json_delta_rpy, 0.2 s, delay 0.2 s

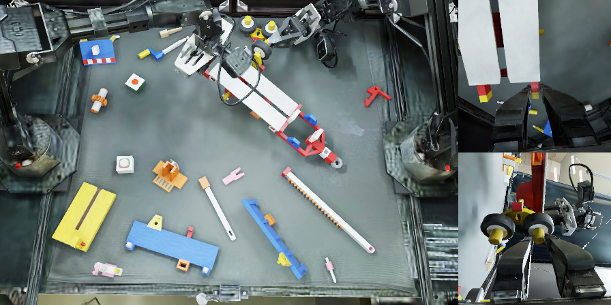R 260 -92 109, -63 77 9, -15 -24 96, 14. L 170 70 134, -1 3 -100, -81 58 2, 10. Camera -362 5 993, 35 0 -93, 1 -100 0

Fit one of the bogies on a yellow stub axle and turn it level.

{"right": {"position": {"x": -3.0, "y": 2.7, "z": 0.3}, "grip": 0.00}, "left": {"grip": 0.00}}
